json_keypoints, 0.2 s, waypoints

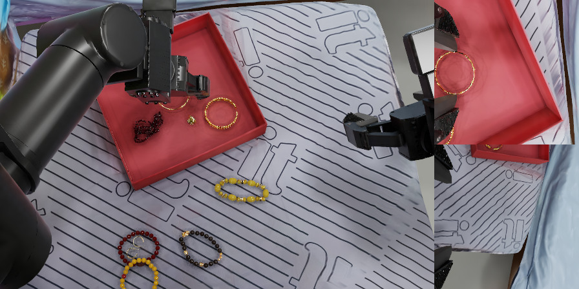R 410 -248 173, 58 1 -82, 15 -98 9, 82. L 552 51 18, 22 -8 -97, -20 -98 3, 60. Camera 160 40 869, 31 -6 -95, -18 -98 0
{"right": {"points": [340.8, -248.9, 271.5, 402.4, -197.6, 168.6, 417.5, -298.4, 178.3]}, "left": {"points": [524.9, 60.0, 135.0, 543.8, 11.2, 19.8, 559.8, 89.9, 17.1]}}

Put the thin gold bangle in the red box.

{"right": {"points": [340.7, -248.8, 271.5, 402.3, -197.6, 168.5, 417.3, -298.4, 178.3]}, "left": {"points": [525.5, 60.5, 133.7, 544.9, 6.0, 18.8, 562.8, 96.9, 16.1]}}
